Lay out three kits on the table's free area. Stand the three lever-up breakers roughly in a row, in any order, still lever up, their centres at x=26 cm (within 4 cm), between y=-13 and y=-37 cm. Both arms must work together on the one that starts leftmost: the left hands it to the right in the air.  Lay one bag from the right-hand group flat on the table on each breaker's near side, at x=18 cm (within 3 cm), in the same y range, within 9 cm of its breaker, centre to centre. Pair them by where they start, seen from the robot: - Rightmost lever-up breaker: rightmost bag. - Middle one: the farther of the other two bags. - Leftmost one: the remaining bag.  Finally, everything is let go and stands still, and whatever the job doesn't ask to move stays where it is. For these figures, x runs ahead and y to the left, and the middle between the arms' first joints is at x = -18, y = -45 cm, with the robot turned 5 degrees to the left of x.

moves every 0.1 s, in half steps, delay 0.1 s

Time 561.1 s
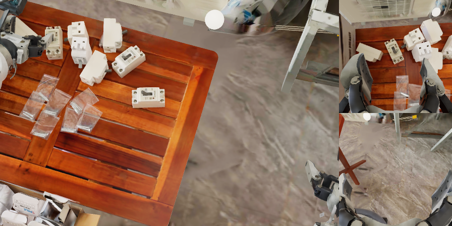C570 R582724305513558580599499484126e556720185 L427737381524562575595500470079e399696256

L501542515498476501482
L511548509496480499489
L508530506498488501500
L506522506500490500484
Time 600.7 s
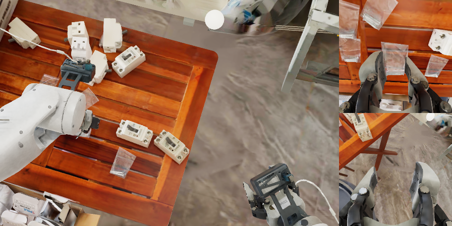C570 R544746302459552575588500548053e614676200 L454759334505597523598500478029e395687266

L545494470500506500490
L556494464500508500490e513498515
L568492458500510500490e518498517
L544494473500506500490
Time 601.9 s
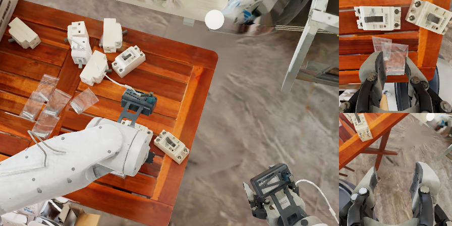C570 R544746302459552575588500548053e614676200 L485755316507597523594501467029e407690271

L538518475500506500490
L542540473e531514498
L549552463498506501490e539520491
L527560474
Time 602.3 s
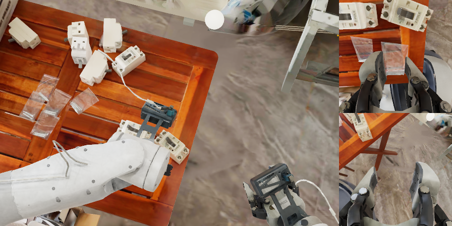C570 R544746302459552575588500548053e614676200 L493761311509597523593500464029e413693270

L510562486
L499560490
L501538491
L500524494
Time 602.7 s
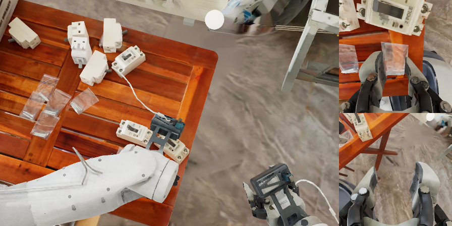C570 R544746302459552575588500548053e614676200 L495771309508597523593501463029e417697267

L501518497e508516480
L501514496498500501514e506516481
L499508492497500499514
L499502496500500500511
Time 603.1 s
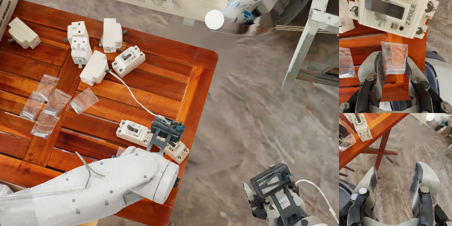C570 R544746302459552575588500548053e614676200 L495773309509597522593500463040e418699265

L499500498
L499476498
L501452496
L503462501
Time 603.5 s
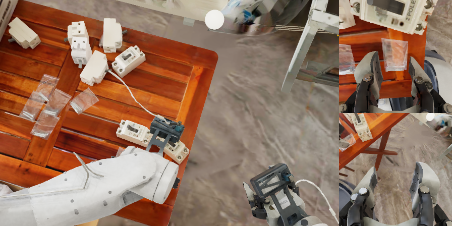C570 R544746302459552575588500548053e614676200 L495769309508597522593500463043e417698265

L503486501e499502496
Le501506491
L503502495
L501502496
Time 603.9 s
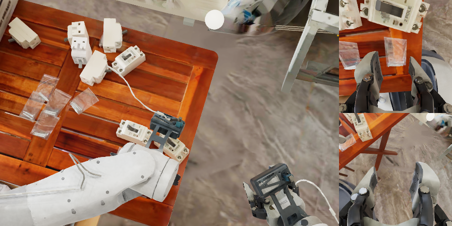C570 R544746302459552575588500548053e614676200 L495767309509597523593501463043e416697266

L499502496
L499502496
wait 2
L490470508500504500500
L480438517500506500500
L465444541502510499500
L455470549501514497500
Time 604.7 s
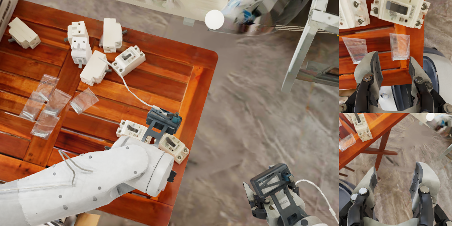C570 R544746302459552575588500548053e614676200 L491759312510597522591500458043e412695268

L444486553500512500500
L467490534500506500500
L465494535502508499500e474472517
L457496542500514500500e467464520
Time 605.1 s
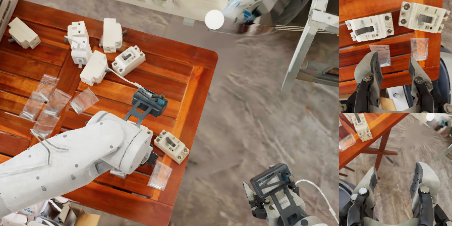C570 R544746302459552575588500548053e614676200 L484757319513597520587498451043e406690270

L439496556503514503500
L463496535503508501500
L463496534501506502500
L457494542500512500500
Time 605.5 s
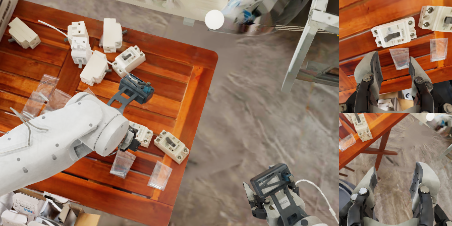C570 R544746302459552575588500548053e614676200 L475757327514597519582500443043e400685272

L441494558502512499500
L462496538500506500500e483474512
L461496536501506502500e485474513
L455496542501514502500
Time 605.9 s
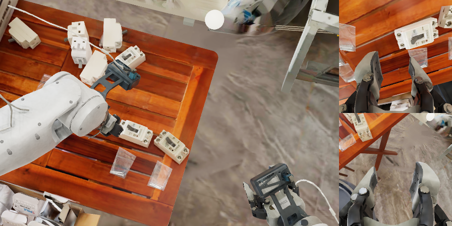C570 R544746302459552575588500548053e614676200 L467756336516597519577500436043e397681274

L439496552501514502500
L461496536500506500500
L463496535500506500500
L459498541500512500500
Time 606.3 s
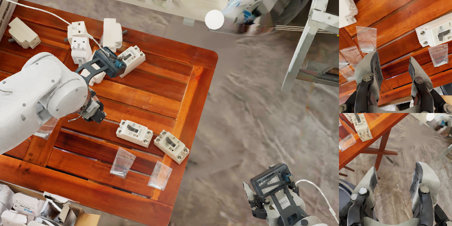C570 R544746302459552575588500548053e614676200 L458755343517597517571500430043e395678275

L449498549502510499500
L461498536502506499500
L474512523500504500500
L484522516
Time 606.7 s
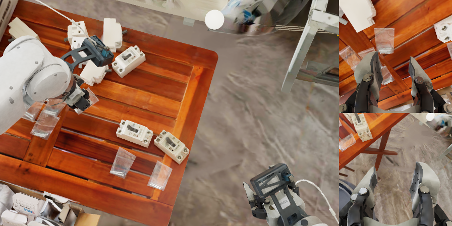C570 R544746302459552575588500548053e614676200 L450756350518597516567500425043e396676277

L489526510501502502500
L492520507
L494516506500502500500
L494514506
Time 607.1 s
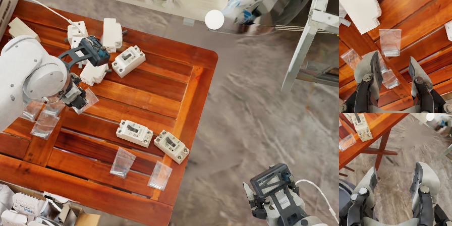C570 R544746302459552575588500548053e614676200 L448760352518597516566500424043e397677277

L496514506500502500500
L496514506
L496514506
L497510503498502501500
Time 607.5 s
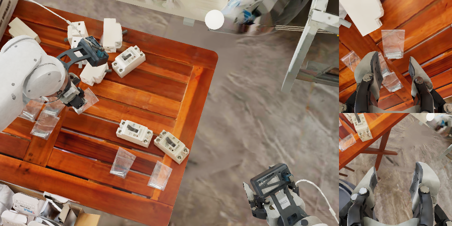C570 R544746302459552575588500548053e614676200 L447763353518597516565500424043e398677278

L499504503
hold
hold
hold
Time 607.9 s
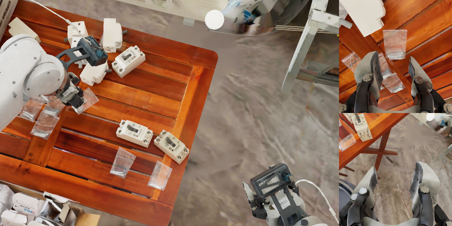C570 R544746302459552575588500548053e614676200 L446763354518597515564500423043e400678278

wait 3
L502528499
L502554499
L501544496
L496530495
L498524501
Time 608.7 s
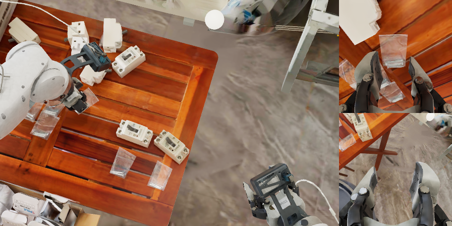C570 R544746302459552575588500548053e614676200 L447771354519597515564500423043e403680279

L499522498
L499516498
L497510499500500500492
L497506499500500500492
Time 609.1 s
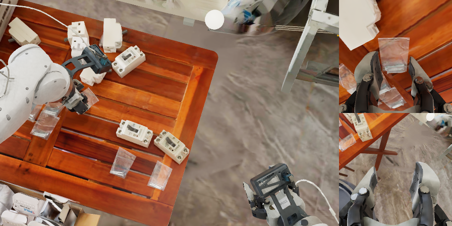C570 R544746302459552575588500548053e614676200 L447773354519597516564500423040e405680279

L499506496500500500484
L500506494500500500484
L500506494500500500484
L498506494498500501484
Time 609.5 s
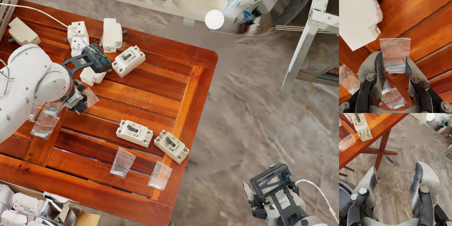C570 R544746302459552575588500548053e614676200 L447773354519597516564500423031e405680279

L498506494498500501492
L498506494498500501492
L498496494500500500492
L498488494
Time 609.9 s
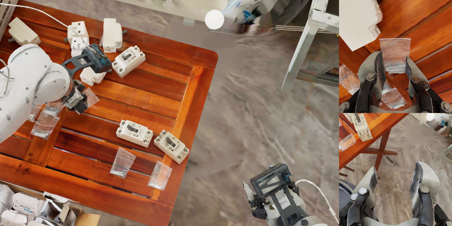C570 R544746302459552575588500548053e614676200 L447773354519597516564500423031e404680279

L497460497
L498436501
L501454504
L502482506
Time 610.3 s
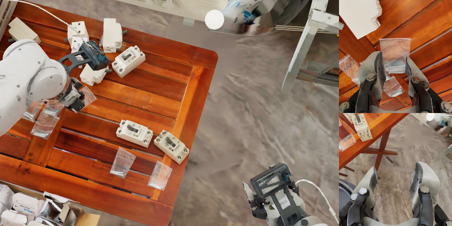C570 R544746302459552575588500548053e614676200 L447765354519597516564500423031e400678278

hold
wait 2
L505504471500486500490
L511508444500474500490
L518514422498472501490
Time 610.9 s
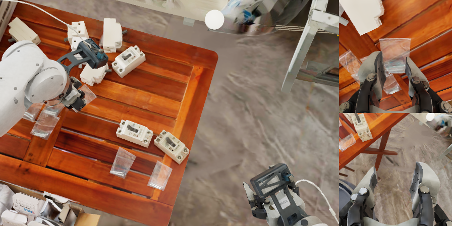C570 R544746302459552575588500548053e614676200 L448765349516597518572501430031e397679275

L518512422498472501490
L517508437499478498490
L515508438499478498490
L516508434500472500490
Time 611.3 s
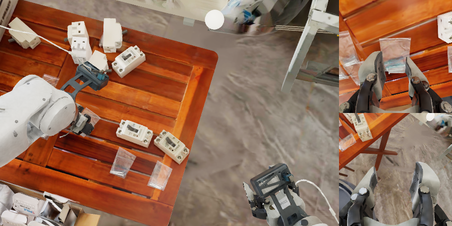C570 R544746302459552575588500548053e614676200 L450767336512597521584501446031e391681269

L517508437499478498490
L513516445499482498490
L510520454500480500490
L509520459500484500490
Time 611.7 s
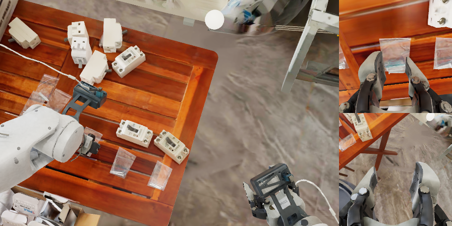C570 R544746302459552575588500548053e614676200 L452770325508597522592501461031e389684264

L509516478499494498490
L504518492
L502510499500500500514
L499506498500500500513
